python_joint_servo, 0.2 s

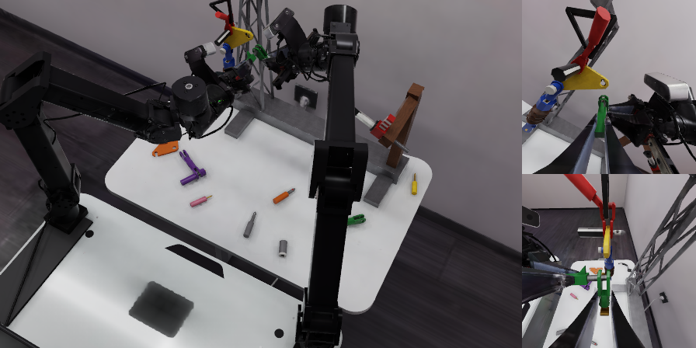R joints 25 121 125 -56 -52 -46, 412 24 343, 2 87 -49, 100 -3 0, 15. L joints -53 86 50 40 -50 -39, 364 51 358, 100 -5 1, -5 -73 69, 12. Camera -399 -397 1233, 51 27 -82, 48 -88 0
right.servo_j([0.429, 2.107, 2.174, -0.972, -0.899, -0.795])
right.gripper.move(0.015)
left.servo_j([-0.927, 1.493, 0.873, 0.702, -0.873, -0.688])
left.gripper.move(0.012)

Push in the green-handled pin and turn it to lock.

right.servo_j([0.429, 2.103, 2.166, -0.959, -0.884, -0.787])
right.gripper.move(0.000)
left.servo_j([-0.941, 1.490, 0.861, 0.714, -0.886, -0.700])
left.gripper.move(0.000)
